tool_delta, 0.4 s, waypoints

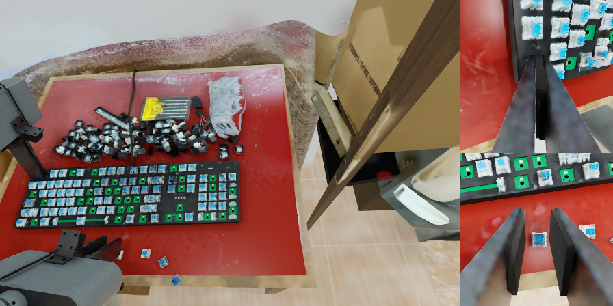R -246 460 84, 7 86 50, 99 0 -14, 19. L -448 474 243, 0 90 -43, 0 -43 -90, 0. Camera 505, -7 87 49, 100 8 0

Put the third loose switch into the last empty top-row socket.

R496500508500501500501
